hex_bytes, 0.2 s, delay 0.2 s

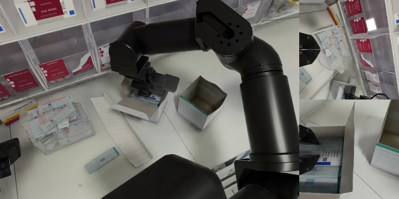R 8 686 575, 16 89 42, -32 45 -83, 20. L -294 460 218, -1 61 80, 100 0 1, 0. Camera 796, 1 79 61, 100 -1 0

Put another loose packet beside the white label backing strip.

8017F3809800800800CC6800800800800800800FFF
